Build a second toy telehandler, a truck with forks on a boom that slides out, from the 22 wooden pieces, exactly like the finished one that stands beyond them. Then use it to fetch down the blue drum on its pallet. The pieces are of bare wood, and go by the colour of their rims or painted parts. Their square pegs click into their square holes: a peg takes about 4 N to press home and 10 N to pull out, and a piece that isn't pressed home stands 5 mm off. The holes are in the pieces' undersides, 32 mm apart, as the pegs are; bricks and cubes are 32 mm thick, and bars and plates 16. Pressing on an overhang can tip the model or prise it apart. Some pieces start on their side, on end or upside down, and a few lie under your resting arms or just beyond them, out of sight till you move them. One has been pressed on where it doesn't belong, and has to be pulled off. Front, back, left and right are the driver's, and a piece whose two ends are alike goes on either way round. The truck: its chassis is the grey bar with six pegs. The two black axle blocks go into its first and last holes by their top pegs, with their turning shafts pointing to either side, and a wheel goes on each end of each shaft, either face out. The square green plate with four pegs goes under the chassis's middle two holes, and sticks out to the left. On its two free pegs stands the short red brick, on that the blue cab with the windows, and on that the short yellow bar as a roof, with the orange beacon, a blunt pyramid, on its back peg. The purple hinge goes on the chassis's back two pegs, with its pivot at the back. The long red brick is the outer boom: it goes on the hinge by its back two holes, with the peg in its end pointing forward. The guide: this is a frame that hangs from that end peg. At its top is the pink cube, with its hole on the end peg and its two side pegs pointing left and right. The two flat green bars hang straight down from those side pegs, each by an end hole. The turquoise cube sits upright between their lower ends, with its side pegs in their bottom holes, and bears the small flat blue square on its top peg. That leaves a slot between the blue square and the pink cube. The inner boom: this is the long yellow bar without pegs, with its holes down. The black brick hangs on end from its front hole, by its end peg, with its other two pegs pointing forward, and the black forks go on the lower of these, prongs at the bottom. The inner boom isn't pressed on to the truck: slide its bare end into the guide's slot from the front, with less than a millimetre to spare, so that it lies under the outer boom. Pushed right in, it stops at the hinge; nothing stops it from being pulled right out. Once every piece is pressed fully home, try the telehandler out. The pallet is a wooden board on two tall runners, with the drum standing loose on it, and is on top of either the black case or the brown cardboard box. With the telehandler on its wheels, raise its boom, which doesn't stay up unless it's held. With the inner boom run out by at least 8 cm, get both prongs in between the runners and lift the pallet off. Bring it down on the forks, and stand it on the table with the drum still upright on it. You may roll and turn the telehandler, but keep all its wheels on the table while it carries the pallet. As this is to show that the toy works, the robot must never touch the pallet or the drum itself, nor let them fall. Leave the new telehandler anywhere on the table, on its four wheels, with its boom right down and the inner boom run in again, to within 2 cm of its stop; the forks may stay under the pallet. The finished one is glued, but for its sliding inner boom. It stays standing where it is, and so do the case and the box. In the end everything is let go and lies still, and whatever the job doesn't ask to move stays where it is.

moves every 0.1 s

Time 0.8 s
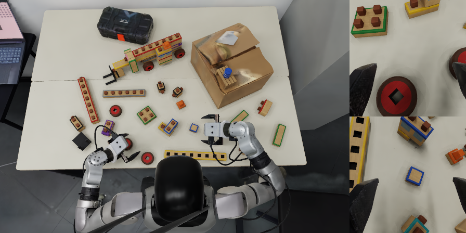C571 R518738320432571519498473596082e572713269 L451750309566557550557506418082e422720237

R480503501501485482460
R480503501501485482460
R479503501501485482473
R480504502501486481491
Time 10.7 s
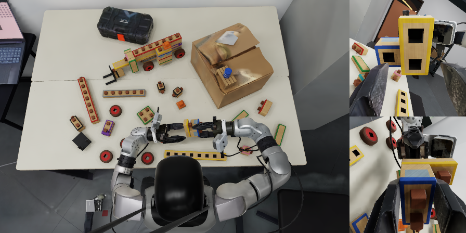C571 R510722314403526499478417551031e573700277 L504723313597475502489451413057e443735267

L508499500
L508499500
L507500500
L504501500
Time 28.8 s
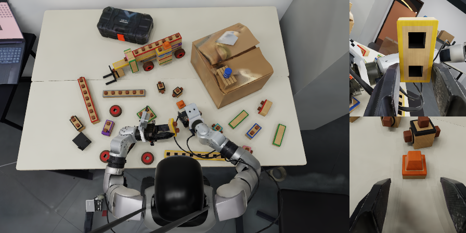C571 R503757348459551576588500548055e557721282 L494719313597475503490451413031e437733266

R498498500
hold
hold
hold
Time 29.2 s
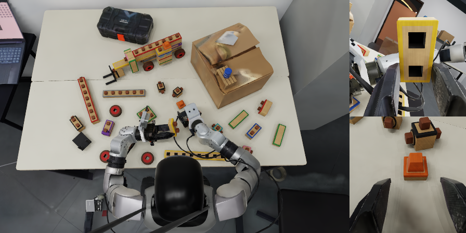C571 R503756348458550576588500548055e557721282 L494719313597475503490451413031e437733266

hold
R497504507
R495508513
R495511517
R496512516
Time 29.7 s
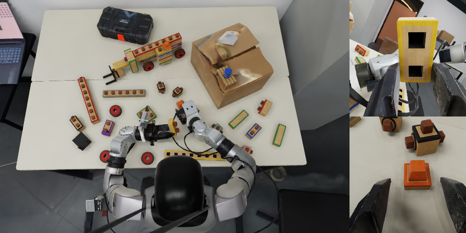C571 R500758352458550576588501548055e553722284 L494719313597475503490451413031e437733266

R497511513
R499509511
R500506507
R499504505
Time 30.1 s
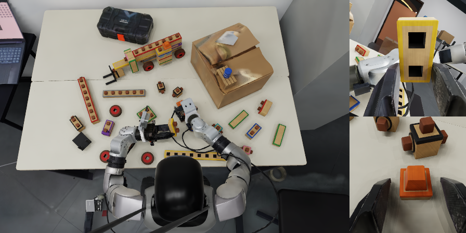C571 R499761355458550576588501548055e550722286 L494719313597475503490451413031e437733266

R499502503500500499460
R499501502500500499460
R500501501500500499460
R500501500500500499470
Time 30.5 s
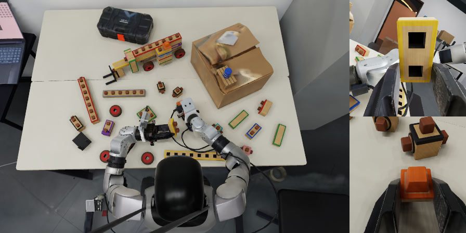C571 R499761356459550576588501547031e549722286 L494719313597475503490451413031e437733266

R500500500500500499470
R499500500500500499470
R501491498 L500494500493498499490
R502481495 L500488500486497498490
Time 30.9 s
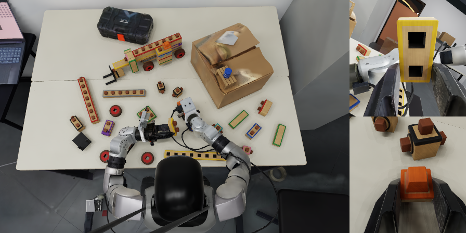C571 R500760355460551576588499547031e550722286 L493718314597475506491447416031e437733266

R501469489499498506490 L500488498483497497490
R500463485498497512490 L500492497484498497490
R499465484498498514490 L501496497487498497490
R499466481497497516490 L501500497486498497490
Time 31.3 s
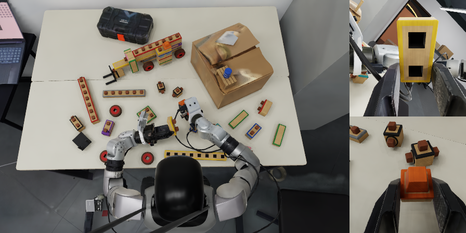C571 R501749351453547575587508549031e557719284 L493717313595474515493432427031e438734263

R502464480497497519490 L501504498484497497490
R502470485498497516490 L501504498488498497490
R501469484498497518490 L501510498487498497490
R503467483498496520490 L501518498484497497490
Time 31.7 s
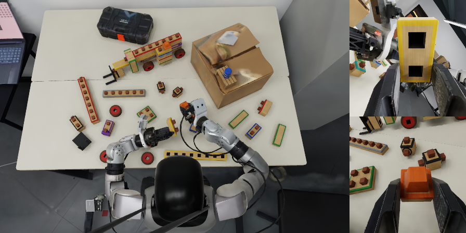C571 R503740345442540571582525552031e564718279 L493720313594475523494421439031e439736260

R507467481498496523490 L501514498488498497490
R505466481498496524490 L501506499495500498490
R506469482498496524490
R506471482498496524490 L502499499
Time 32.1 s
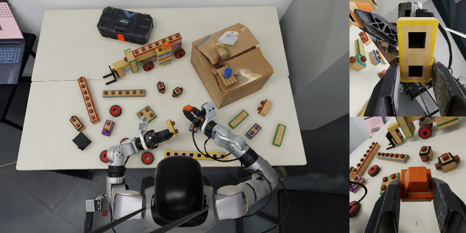C571 R505731338430526567569547554031e569717271 L493723313593475527493417445031e440737258

R506475482498496524490e506506477 L502499499
R506477482498496523490e504508477 L502499499
R505479483498497523490 L502500499
R503482482498496523490
